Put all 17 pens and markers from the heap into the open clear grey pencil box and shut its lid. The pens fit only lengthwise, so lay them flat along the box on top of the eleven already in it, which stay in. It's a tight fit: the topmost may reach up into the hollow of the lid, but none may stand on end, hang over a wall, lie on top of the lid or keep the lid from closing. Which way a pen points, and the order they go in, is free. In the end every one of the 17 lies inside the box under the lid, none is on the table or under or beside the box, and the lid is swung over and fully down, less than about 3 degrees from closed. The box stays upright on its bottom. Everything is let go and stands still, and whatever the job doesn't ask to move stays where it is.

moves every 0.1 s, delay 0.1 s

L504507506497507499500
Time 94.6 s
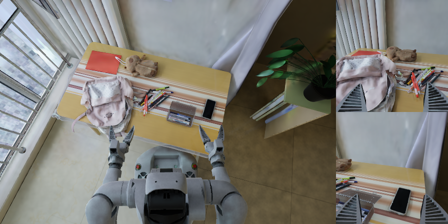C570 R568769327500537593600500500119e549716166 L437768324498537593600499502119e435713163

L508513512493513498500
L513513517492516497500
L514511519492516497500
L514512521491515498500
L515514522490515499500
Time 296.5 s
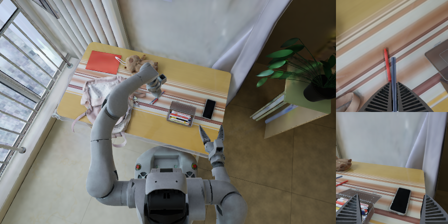C570 R568769327500537593600500500119e549716166 L487803387508599509570501428008e454671318

hold
hold
hold
L506495493500505500492
L513490486500509500492
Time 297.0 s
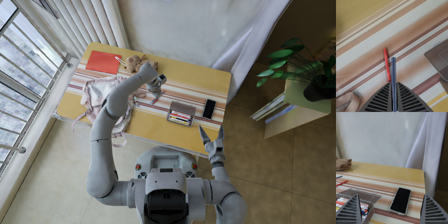C570 R568769327500537593600500500119e549716166 L487802386508599509569501428008e454671318

L518492482500514500492
L520497480501517500492
L521499478500518500492
L520499477500519500492
L521500478501519500492
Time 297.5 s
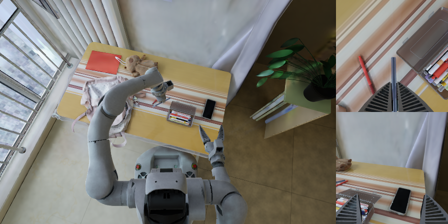C570 R568769327500537593600500500119e549716166 L498800374510599506545500411008e453664317

L522500477500519500492
L522500476500518500492
L522500476500518500492e501496499
L521500476500519500492e501498499
L521502474500519499492
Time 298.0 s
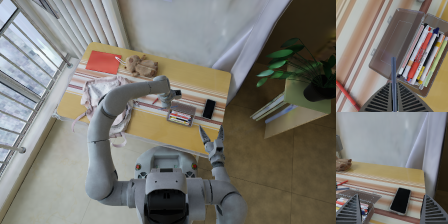C570 R568769327500537593600500500119e549716166 L507800364511599503517501401008e454661316

L522502474500519500492
L522500475500519500492
L522500475500519500492
L521501475500519500492
L520503476500513500492
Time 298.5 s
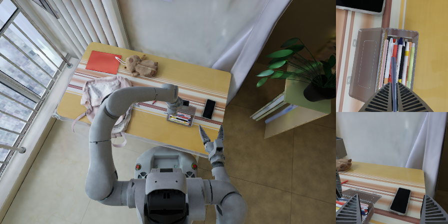C570 R568769327500537593600500500119e549716166 L519800352513599499484501401008e458659315

L518505479500507500492
L516504483500505500492
L511504485500504501492e504507501
L506506491e501508502
L499509496
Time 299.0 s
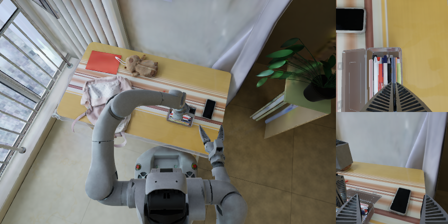C570 R568769327500537593600500500119e549716166 L527801343512599498473501404001e462660314

L498506500500500500517
L499503502500500500517
L499502502500500500514
L499502501
L499502501
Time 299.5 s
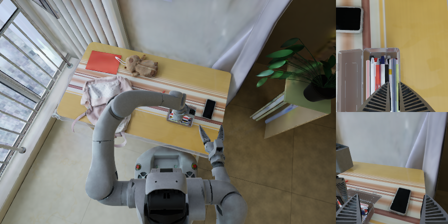C570 R568769327500537593600500500119e549716166 L527802343512599497473501404016e462661315

hold
hold
L500497500
L500493500
L500487500
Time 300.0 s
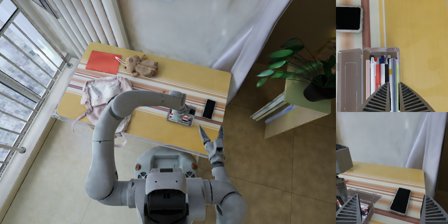C570 R568769327500537593600500500119e549716166 L526802343512599497473501404016e462661315

L500484499
L500489499
L500495499
L500499498
L500499498
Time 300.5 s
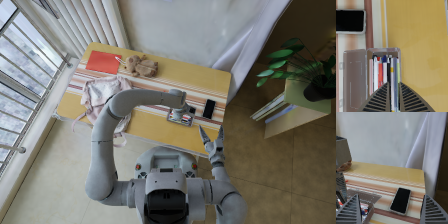C570 R568769327500537593600500500119e549716166 L526798344512599498473501404016e461658314

L500499497
L500499498
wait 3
L493501509500497500500
L486502518500494500500
L481503524500488499500
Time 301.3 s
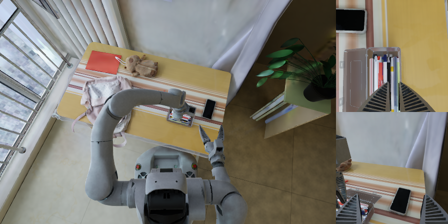C570 R568769327500537593600500500119e549716166 L525798345512599498475501403016e460658314

L480504524500483499500
L479504527501481499500
L480503526501482499500
L479504526500482499500
L480504526500481499500e483514506
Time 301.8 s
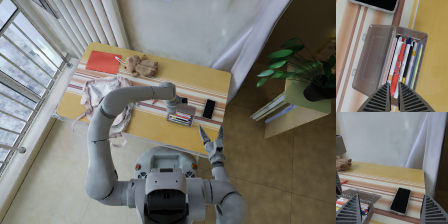C570 R568769327500537593600500500119e549716166 L515799357514599502504501400016e453661316

L479504526501481500506e483515505
L477506524500481500506
L477506524500482499505
L478505526500482499500
L478505526500481500500
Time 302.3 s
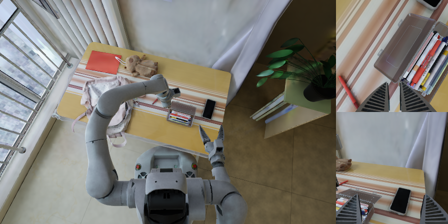C570 R568769327500537593600500500119e549716166 L505800370515599507539501408022e446667318

L479505525501481500500
L478505524501482500500
L477505525500482499500
L478509525500482499500
L480512523500483500500
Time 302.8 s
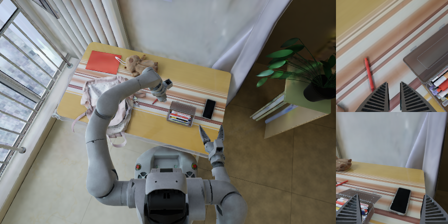C570 R568769327500537593600500500119e549716166 L495802383513598513567501425023e444672319

L486510514500489500500
L491511509500494500500
L492512509500496500500
L494512509500497500500
L494511508501497501500
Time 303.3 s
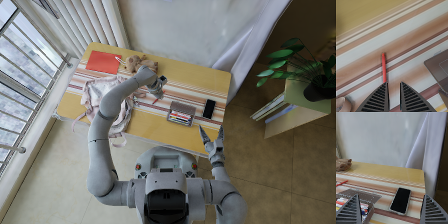C570 R568769327500537593600500500119e549716166 L490806388512598513575500434023e445677319

L495509506
L496508505501498500500
L497506505
L496506505e509501500
L496506505500499500500e510501499
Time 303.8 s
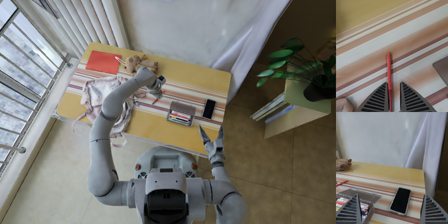C570 R568769327500537593600500500119e549716166 L488810390511598514578500437023e447679320

L500501507
L499502505
L498503503
L498502502
L498501502
